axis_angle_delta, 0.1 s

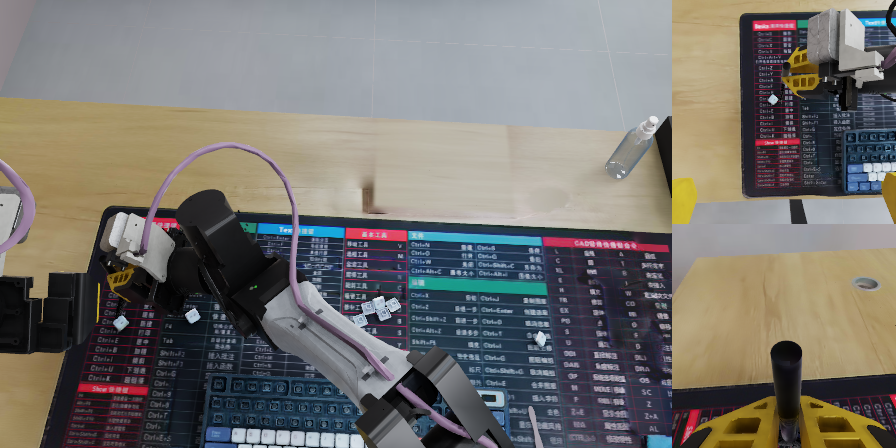R 371 278 139, 6 94 -34, 100 -6 0, 9. L 271 291 313, 47 -2 -88, 0 -100 2, 94. Camera 75 0 852, 47 2 -88, 6 -100 1

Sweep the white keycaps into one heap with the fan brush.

right position: -0.3 3.2 0.0; rotation: -0.40 0.39 0.83 2.7; gripper: 0.0
left position: 0.0 0.0 0.0
